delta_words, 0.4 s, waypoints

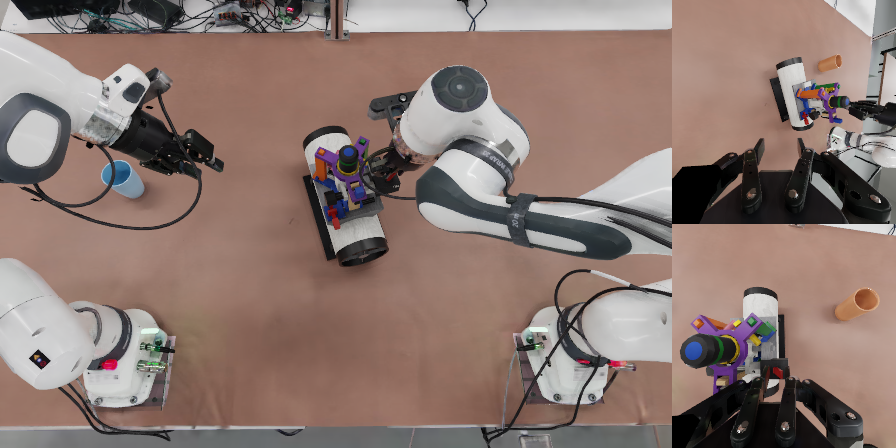R 118 751 400, -10 98 18, 96 5 28, 25. L -244 666 359, 53 85 1, 85 -53 1, 54. Camera 1038, 0 94 35, 100 0 0

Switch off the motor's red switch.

R left 25 up 3 near 12 tipnear 1 tipleft 1 close 1 L right 0 open 1
